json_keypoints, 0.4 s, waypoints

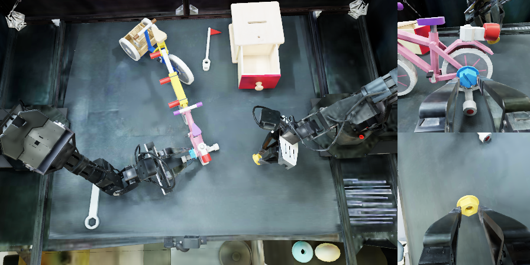R -95 -203 57, -22 62 -76, 89 -20 -42, 22. L -81 1 46, 35 -94 -1, -93 -35 -7, 24. Camera -290 -27 914, 30 0 -95, -3 -100 -1
{"right": {"points": [-69.5, -277.3, 148.4, -114.0, -199.2, 66.2, -76.6, -207.6, 48.7]}, "left": {"points": [-123.4, 113.5, 47.2, -101.7, -6.5, 44.1, -61.0, 8.7, 47.3]}}

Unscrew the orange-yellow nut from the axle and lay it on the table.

{"right": {"points": [-93.7, -262.7, 163.7, -121.9, -203.0, 63.0, -104.1, -209.2, 56.3]}, "left": {"points": [-123.4, 113.5, 47.2, -90.6, -2.3, 44.8, -71.9, 4.6, 46.3]}}
